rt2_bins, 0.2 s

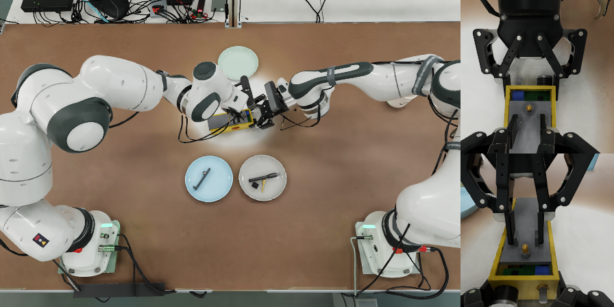R 458 -50 19, -16 83 -53, 98 20 1, 71. L 450 -13 61, 8 -32 -94, -98 -20 -2, 31. Camera -91 17 1055, 35 1 -94, 0 -100 -1

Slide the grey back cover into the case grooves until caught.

0 128 128 128 128 128 128 167 128 125 128 128 128 128 254
